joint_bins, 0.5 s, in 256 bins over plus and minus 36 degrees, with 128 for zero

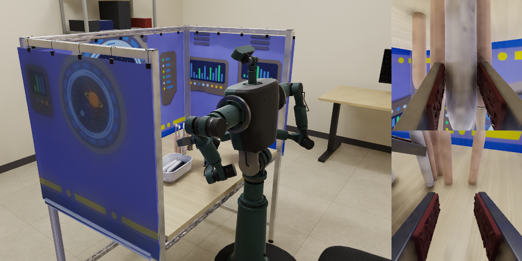R joints 86 -80 39 119 -41 -50 -138, 361 -205 122, 87 30 -39, 33 -94 1, 26. L joints -88 -122 148 -82 58 48 143, 483 -77 105, 80 -42 -43, 46 89 -1, 23. Camera -716 1440 885, 56 -76 -34, -81 -59 0

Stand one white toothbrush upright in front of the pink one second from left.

128 128 128 128 128 128 128 76 132 124 123 131 133 121 131 119
